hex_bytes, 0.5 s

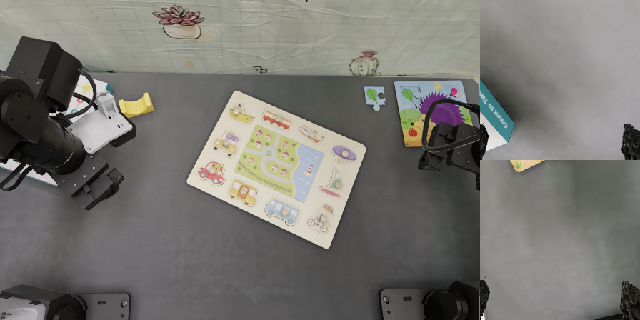R 346 520 138, -1 100 -1, 93 0 -37, 93. L -231 529 140, 2 100 0, 72 -1 -70, 93. Camera 627, 1 96 29, 100 -1 0

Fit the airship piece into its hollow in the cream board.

8008008008008008000028047F57FD80080080000A
